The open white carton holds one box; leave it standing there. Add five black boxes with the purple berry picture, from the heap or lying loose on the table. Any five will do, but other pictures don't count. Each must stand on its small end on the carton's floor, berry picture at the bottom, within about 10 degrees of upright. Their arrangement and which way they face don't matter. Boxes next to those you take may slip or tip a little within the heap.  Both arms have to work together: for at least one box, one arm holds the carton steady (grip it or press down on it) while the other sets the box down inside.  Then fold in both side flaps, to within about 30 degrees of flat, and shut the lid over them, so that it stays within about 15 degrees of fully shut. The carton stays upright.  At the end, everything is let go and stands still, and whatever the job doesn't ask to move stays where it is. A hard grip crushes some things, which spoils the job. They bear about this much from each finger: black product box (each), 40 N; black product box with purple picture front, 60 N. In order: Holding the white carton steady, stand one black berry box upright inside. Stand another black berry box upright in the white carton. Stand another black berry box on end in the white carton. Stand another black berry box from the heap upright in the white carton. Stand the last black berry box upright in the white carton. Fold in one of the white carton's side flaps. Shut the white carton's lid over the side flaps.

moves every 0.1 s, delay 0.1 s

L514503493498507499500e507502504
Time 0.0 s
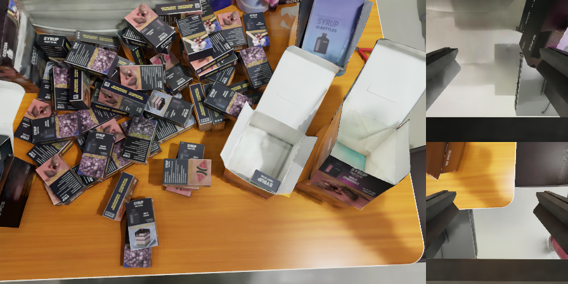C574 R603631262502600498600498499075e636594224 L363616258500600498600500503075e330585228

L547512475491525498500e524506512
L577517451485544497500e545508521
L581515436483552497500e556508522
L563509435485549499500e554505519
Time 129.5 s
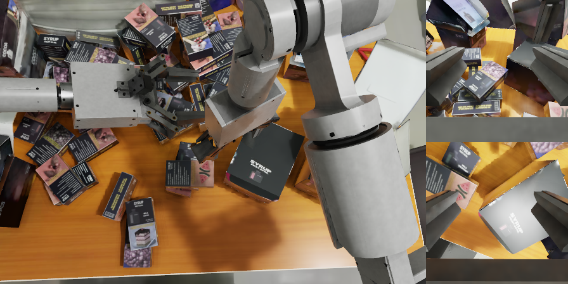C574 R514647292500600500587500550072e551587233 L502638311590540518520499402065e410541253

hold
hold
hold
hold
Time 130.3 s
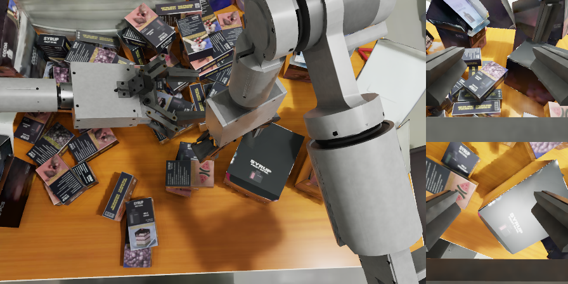C574 R515647292500600500587500550072e553588234 L502638311590540518520499402065e410541253

hold
hold
hold
hold
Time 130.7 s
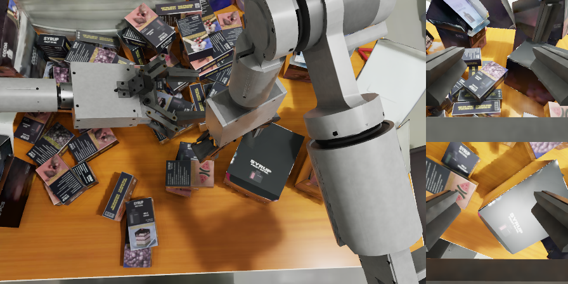C574 R515647292500600500587500550072e553588234 L502638311590540518520499402065e410541253

hold
hold
hold
hold
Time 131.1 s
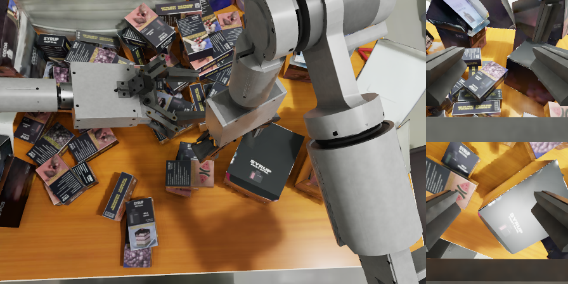C574 R515647292500600500587500550072e553588234 L502638311590540518520499402065e410541253

done
